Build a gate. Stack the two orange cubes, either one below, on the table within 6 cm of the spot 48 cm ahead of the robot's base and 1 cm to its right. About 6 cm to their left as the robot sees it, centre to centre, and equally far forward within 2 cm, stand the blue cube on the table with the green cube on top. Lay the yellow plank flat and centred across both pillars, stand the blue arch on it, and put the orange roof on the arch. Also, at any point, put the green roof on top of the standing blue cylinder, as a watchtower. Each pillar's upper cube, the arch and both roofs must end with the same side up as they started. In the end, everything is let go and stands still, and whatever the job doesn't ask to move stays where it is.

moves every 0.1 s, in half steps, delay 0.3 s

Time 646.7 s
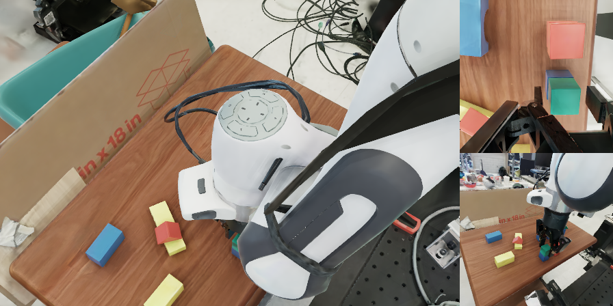C559 R506697327502600499578498438051e566540294

R387460519502574500512
R364518525502584502510
R350564530500586502500
R370592530498570502500
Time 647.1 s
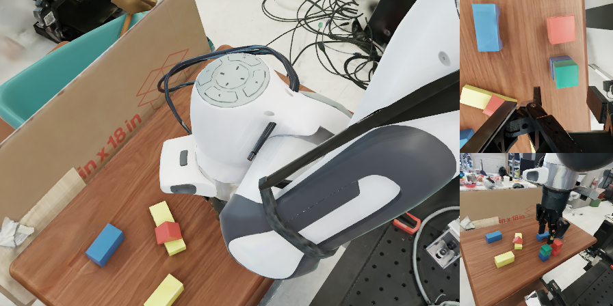C559 R498684329502600500563499423063e568538291

R390602531498554502500
R428580523498534500500
R457552517500520500500
R475526510500512502500
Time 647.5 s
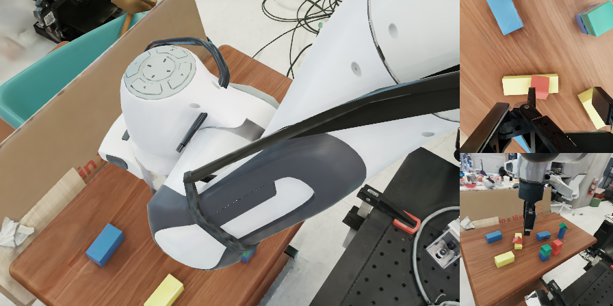C559 R480690332501600500532500405063e558545292

R484510503498508502500
R490504499498506502500
R492504497498506502500
R496506498
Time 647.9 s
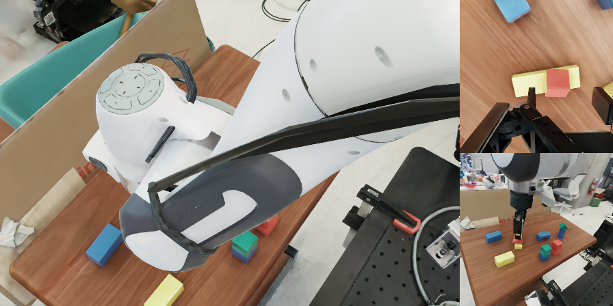C559 R475696335501600501526500403063e551552294

R498508498
R500508500
R500506500
hold
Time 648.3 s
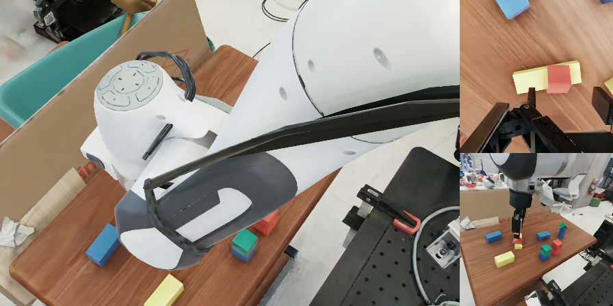C559 R475696334501600500524500403063e551552294

hold
hold
hold
hold
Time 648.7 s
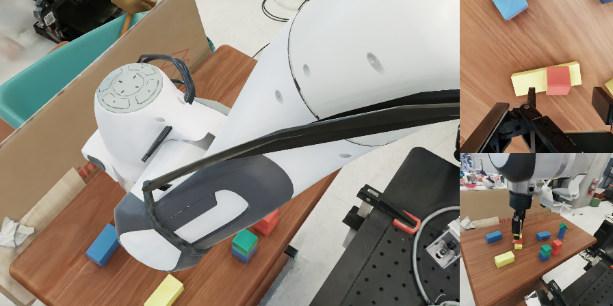C559 R475697334501600500523499403063e550553294

hold
R500520500
R500540502
R498552502
R496556502
R494542504
R492524503
R492510501
R492500501
